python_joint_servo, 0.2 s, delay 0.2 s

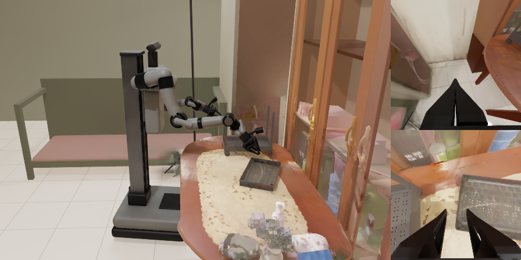R joints -14 7 7 -89 12 58 1, 668 -281 76, 69 -6 -72, -10 -99 -1, 40. L joints 44 23 28 -147 22 37 -11, 437 309 87, 91 0 -42, 0 -100 0, 0. Torso joints 510. Base. Camera 506 -2060 842, -10 93 -34, 99 11 0
right.servo_j([-0.244, 0.128, 0.126, -1.556, 0.201, 1.004, 0.025])
right.gripper.move(0.040)
left.servo_j([0.773, 0.397, 0.490, -2.569, 0.392, 0.643, -0.186])
left.gripper.move(0.000)
torso.move(0.510)
base.move(0.000, 0.000, 0.000)

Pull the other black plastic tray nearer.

right.servo_j([-0.251, 0.124, 0.124, -1.530, 0.189, 0.969, 0.025])
right.gripper.move(0.041)
base.move(0.000, 0.000, -0.001)
